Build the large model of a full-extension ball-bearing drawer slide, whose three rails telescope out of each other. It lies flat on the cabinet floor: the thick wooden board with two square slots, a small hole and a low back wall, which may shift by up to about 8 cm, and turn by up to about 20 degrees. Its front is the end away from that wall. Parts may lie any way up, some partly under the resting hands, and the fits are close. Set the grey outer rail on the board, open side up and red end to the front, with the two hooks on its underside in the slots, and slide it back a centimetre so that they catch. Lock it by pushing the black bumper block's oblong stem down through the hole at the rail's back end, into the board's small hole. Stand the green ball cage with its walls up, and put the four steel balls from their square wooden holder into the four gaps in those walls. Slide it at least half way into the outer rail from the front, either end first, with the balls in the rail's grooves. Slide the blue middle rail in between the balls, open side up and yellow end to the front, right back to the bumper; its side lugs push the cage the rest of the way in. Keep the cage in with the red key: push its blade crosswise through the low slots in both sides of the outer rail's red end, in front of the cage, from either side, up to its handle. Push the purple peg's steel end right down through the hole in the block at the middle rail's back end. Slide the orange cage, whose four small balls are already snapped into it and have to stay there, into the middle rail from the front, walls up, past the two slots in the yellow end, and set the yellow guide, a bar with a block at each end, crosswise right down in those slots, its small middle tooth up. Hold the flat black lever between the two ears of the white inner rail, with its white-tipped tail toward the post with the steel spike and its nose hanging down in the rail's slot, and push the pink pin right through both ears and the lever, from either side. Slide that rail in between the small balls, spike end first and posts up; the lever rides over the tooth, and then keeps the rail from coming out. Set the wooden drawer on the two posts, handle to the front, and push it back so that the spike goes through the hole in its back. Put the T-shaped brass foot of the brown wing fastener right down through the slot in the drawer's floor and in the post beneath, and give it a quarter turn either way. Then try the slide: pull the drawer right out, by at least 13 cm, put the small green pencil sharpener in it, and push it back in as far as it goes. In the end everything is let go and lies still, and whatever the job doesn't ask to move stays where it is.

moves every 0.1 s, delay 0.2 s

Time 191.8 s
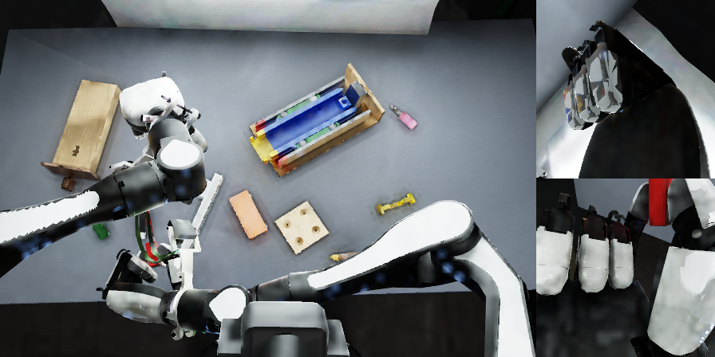C573 R449696276490588547596496527016 L459685328544585527449499586073

R540499524499498499490
R541500522500498499490
R542501520500498499490
R541501519502497499490
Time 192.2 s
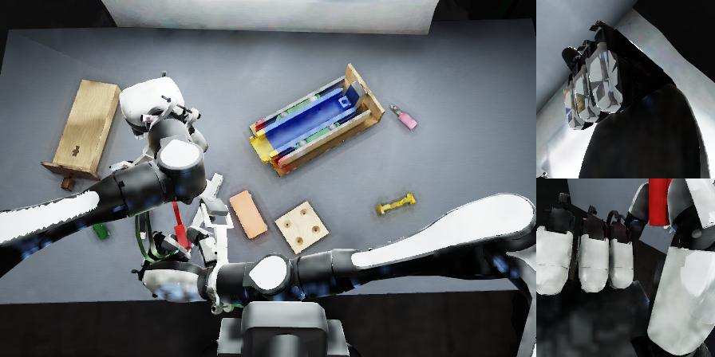C573 R462695283488589545595496532016 L459685328544585527449499586073

R542499518502497499490
R543499515501497501490
R544501512497499502490
R547500510495501502490
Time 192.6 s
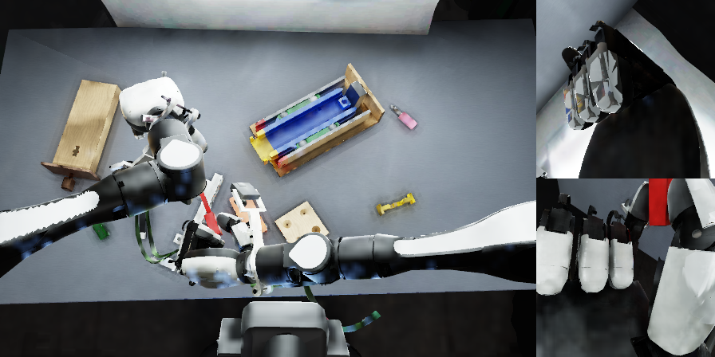C573 R475695288487587547592493540016 L459685328544585527449499586073

R548495511498500501490
R544493511500499500490
R543492508500499500490
R543492506501498501490
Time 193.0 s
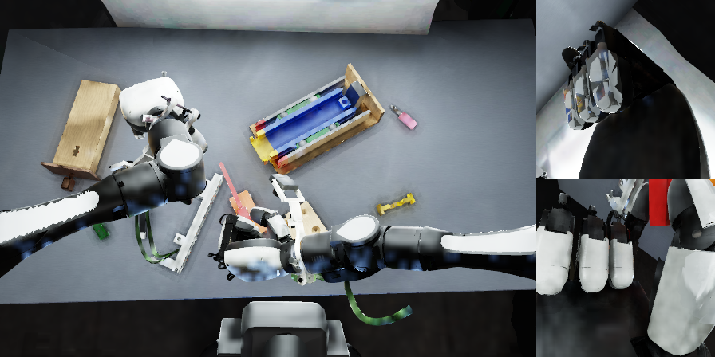C573 R490694290483589543590497542016 L459685328544585527449499586073

R542493505501498501490
R543496504500499501490
R544498503500499501490
R543500501500499501490
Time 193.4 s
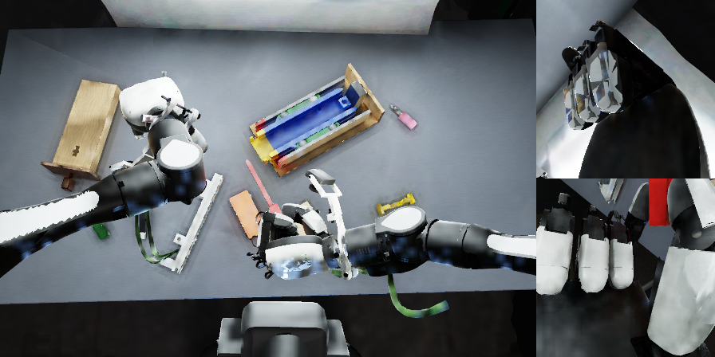C573 R504692291478588543588498547016 L459685328544585527449499586073

R537512502500500501490
R529521502500500501490
R521524501
R511517499
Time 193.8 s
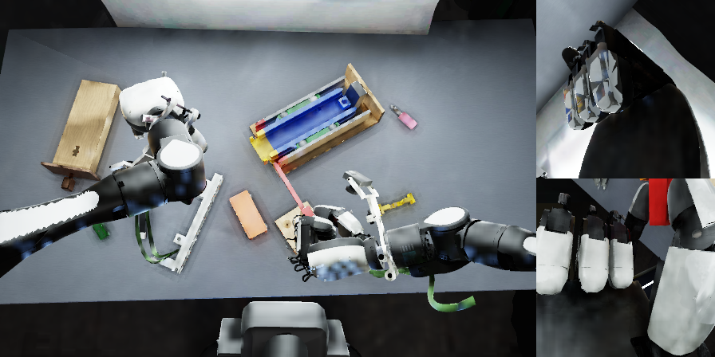C573 R518694290475586544586500550016 L459685328544585527449499586073

R503514499
R499513500
R498513501
R498511501
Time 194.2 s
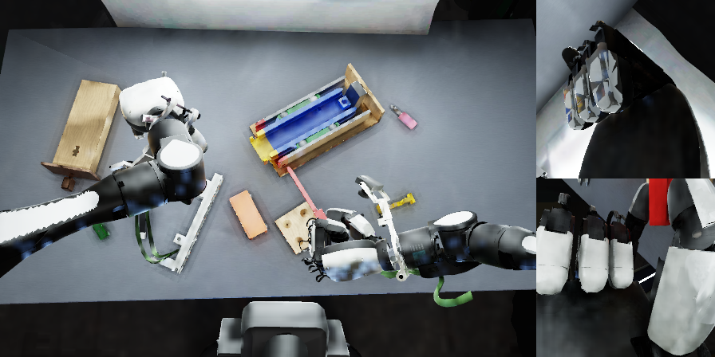C573 R522701290475587544586499550016 L459685328544585527449499586073

R498509501
R498508501
R498508501
R498505501
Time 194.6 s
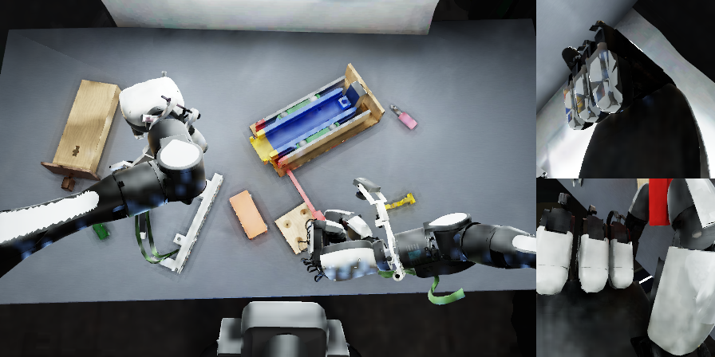C573 R522705291475587543586500550016 L459685328544585527449499586073

R498502502
R497500503500500501490
R498500503
R499499502
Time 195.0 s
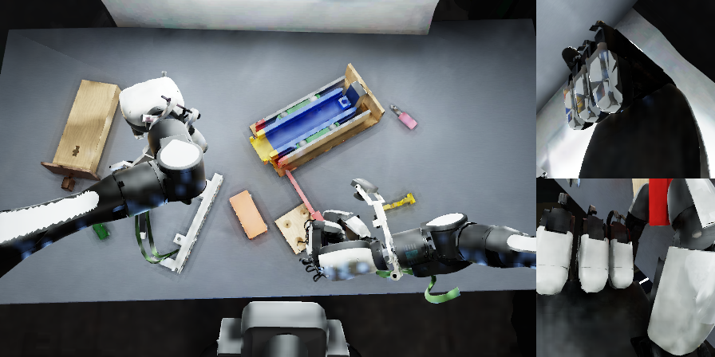C573 R522707291475587543586500550016 L459685328544585527449499586073

hold
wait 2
R499497503
R499496505500499501490
R500496504
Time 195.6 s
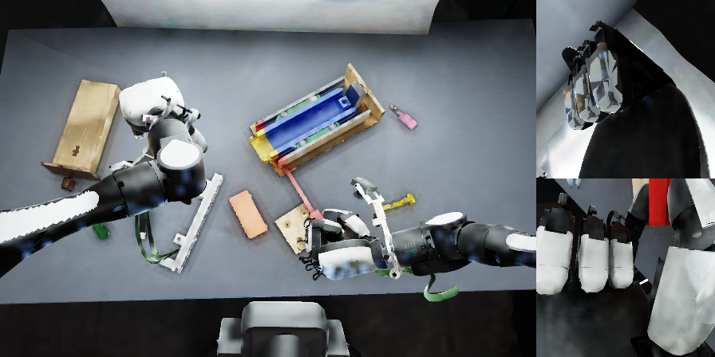C573 R522707292475587543586500550016 L459685328544585527449499586073

R501498503
R501500501
R500500500
hold
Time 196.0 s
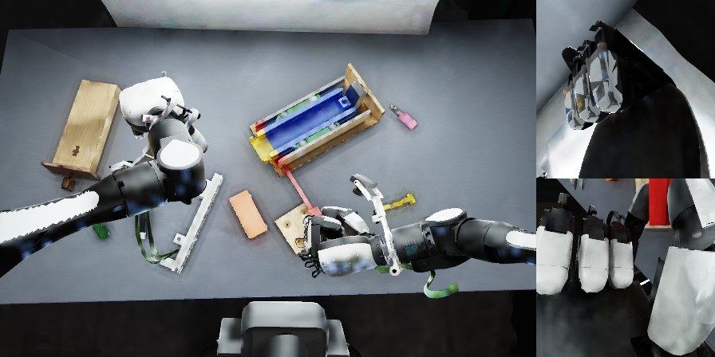C573 R521706293473586543586501551016 L459685328544585527449499586074

hold
R501501499
R500503498
R499502500
R499501502
R497501503
R497500504
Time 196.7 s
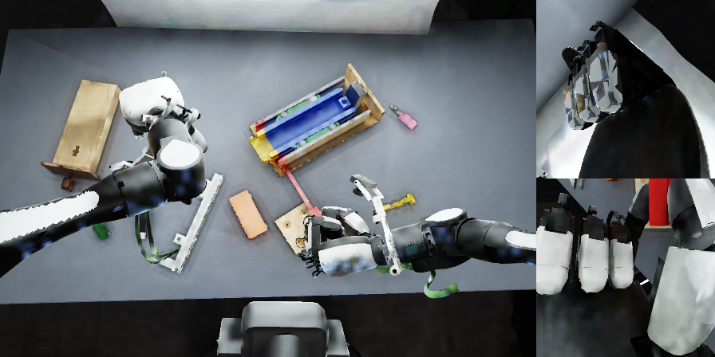C573 R521706293473586543586501551016 L459685328544585527449499586074

R496500504
R496500504
R496500505
R495500506
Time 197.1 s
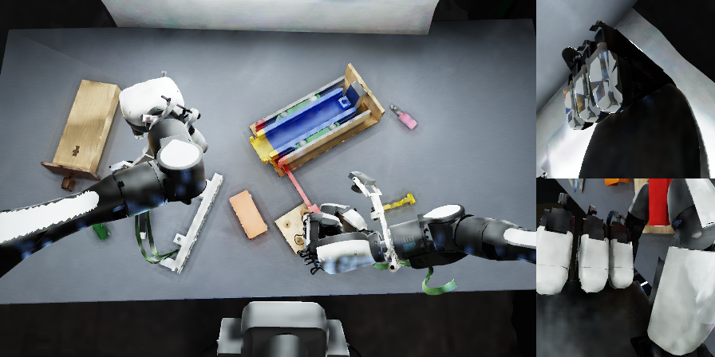C573 R520706294474587543586501551016 L459685328544585527449499586074

R496500504
R496500504
R496500505
R497500505
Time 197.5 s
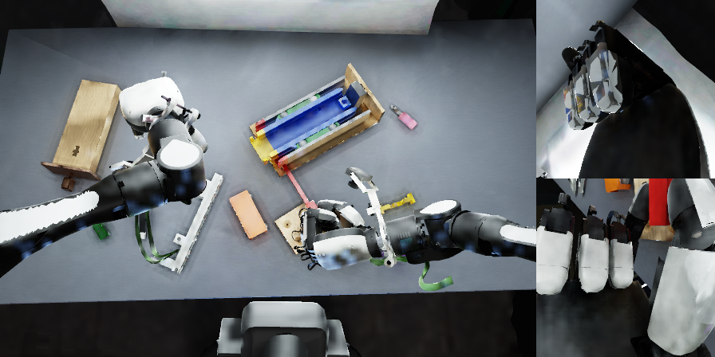C573 R519706296474587542586501551016 L459685328544585527449499586074

R498500502
hold
hold
hold
